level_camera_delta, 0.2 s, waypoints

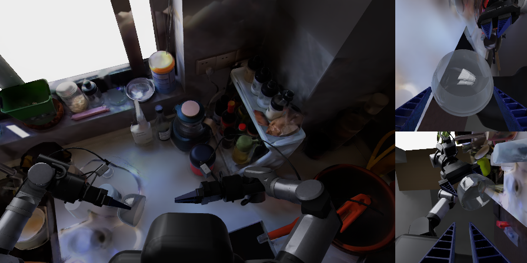R -52 932 229, -99 -8 -15, -7 100 -5, 22. L -231 947 208, 87 47 -16, 42 -87 -25, 100. Camera 1169, 2 88 47, 100 -2 0

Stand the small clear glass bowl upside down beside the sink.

R501502499499499499501 L454529478510505523481
